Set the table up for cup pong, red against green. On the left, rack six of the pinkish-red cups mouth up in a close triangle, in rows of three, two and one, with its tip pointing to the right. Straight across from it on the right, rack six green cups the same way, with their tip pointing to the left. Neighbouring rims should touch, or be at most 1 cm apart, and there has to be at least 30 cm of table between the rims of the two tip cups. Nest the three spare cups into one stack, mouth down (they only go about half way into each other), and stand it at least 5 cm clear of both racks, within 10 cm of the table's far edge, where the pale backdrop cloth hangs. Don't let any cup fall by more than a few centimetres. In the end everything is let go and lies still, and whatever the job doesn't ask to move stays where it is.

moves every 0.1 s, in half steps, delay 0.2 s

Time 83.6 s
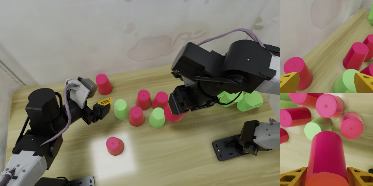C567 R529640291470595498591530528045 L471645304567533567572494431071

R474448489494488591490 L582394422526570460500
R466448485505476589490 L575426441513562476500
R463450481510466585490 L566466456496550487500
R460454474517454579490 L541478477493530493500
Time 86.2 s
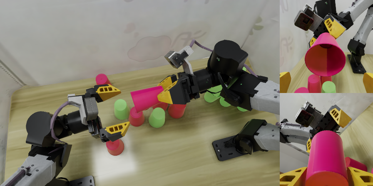C567 R510624293405508469487579560045 L489626287595493530530496405087

L542496526499494504500
L541500528500492502500
L535502527500492502500
L520506522498492502500
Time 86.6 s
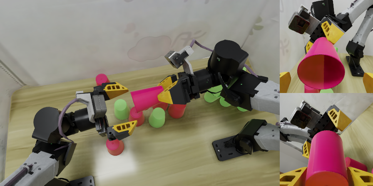C567 R510624293405508469487579560045 L494624287596493528528496404087

L509504518500494502500
L502508513500494502500
L500512510
L500512508
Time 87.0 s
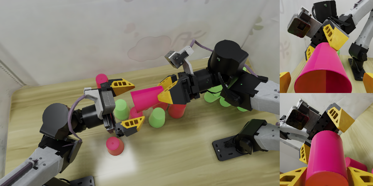C567 R510624293405508469487579560045 L498623290595493530530497405087

L499512506
L499508504
L500504502
L500504502
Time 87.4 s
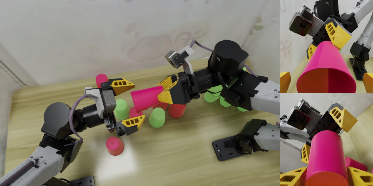C567 R510624293405508469487579560045 L499624291595494531531497405087

hold
hold
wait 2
L500502500500500500461
L500502500500500500461
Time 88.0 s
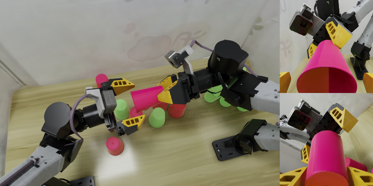C567 R510624293405508470487579560045 L499624291595494531531497405087

L500500500500500500481
L500500500500500500490
L500500500500500500490
L500500500500500500490
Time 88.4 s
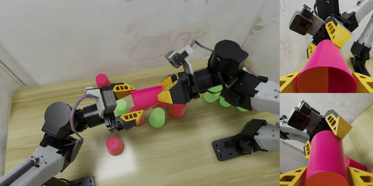C567 R510624294405508470488579560045 L499624291595494531531497405059

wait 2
R511500506500502500525 L484520497495496503490
R520500514500504498525 L471538494491492506490
R521496529504514491515 L445558499493478515490
R519492540509522485500 L425564506497468524490
R506500544520528471500 L404554524511454539490
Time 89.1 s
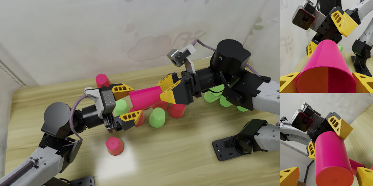C567 R511624295405510472491581559068 L496627291594498534534494406058

R497516546527532456500 L393544538521446551490
R495540546537530438500 L381542538524448566490
R495548546545522427500 L374544539520450577490
R503550547554512421500 L366528537514460586490
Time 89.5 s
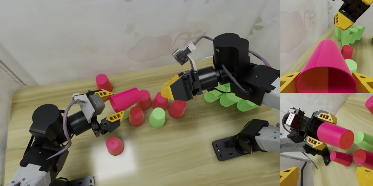C567 R514629298407532483518581555069 L481640294581520555557497418058

R515552548555502417500 L361518534507468591490
R535548541557490415505 L354508528496480593490
R546544536557482415505 L349504521486490593490
R562540526554474423500 L344496514470502590490
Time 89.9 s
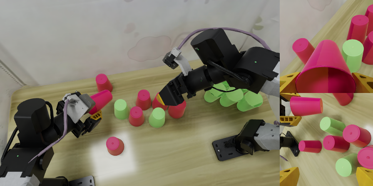C567 R516636300427567493549560564069 L463649297555550567570515430058

R571538522549470426500 L340490505461512586490
R573550512536472440500 L335474500453524574490
R564560504524474452500 L332468494445532565490
R544554503515482466500 L341472491444540548490
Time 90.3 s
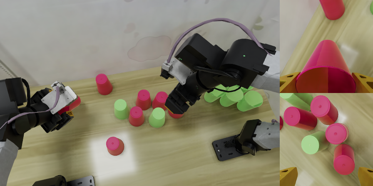C567 R527644300467594504557517580073 L435651297520586547562526426058

R533550498507488475500 L350484485442542536490
R516530499503492484500 L386514488457538524490
R511524498500494490500 L420538494471534515490
R507520497500496492500 L459546490482524507490
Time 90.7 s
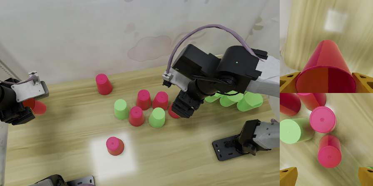C567 R533650301479597510552503585073 L410648295504599513546509411058

R507520495500496492500 L481542492491514502490
R507518495498496491500 L493526493498506502490
R507516495498496491500 L503522484
R505514497499496494500 L505516487
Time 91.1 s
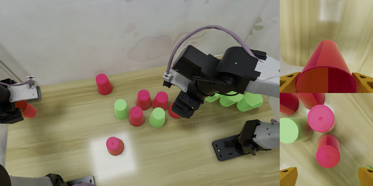C567 R533650301480597511552502585073 L403653296499600503534503406058

R505510497499496494500 L504514489
R504506499 L504514489
L504510491
L501506494
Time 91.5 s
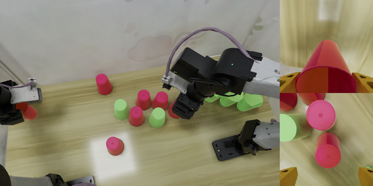C567 R534652300482598510551501586073 L403655295499600502533502406058

hold
hold
hold
hold
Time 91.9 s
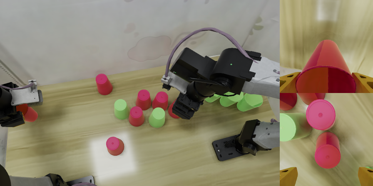C567 R534652300483598510550500587073 L403656294500600501534501406058

hold
hold
hold
hold
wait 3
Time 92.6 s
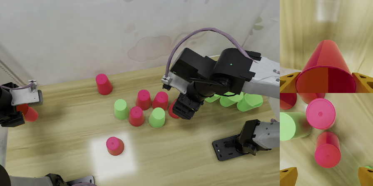C567 R534653300483598510550500587073 L403656294500600501534501406058

R498510502 L500508502
R495520503 L499516504
R493542503 L502530502
R493560505 L502542500
R495560503 L505540497
